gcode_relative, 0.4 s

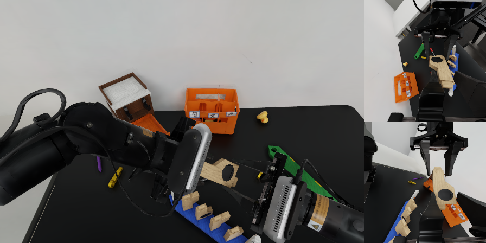R 195 -48 265, 54 83 -17, 77 -40 49, 48. L 199 13 295, 12 -68 -72, -78 39 -50, 43. Camera 27 36 628, 65 3 -76, -1 -100 -4

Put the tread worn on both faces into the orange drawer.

T1 G91 G1 X22.2 Y5.6 Z7.3 A-0.8 B-0.8 C-3.6 S42.3
T2 G91 G1 X-14.9 Y33.6 Z24.7 A-0.9 B0.0 C2.9 S43.6
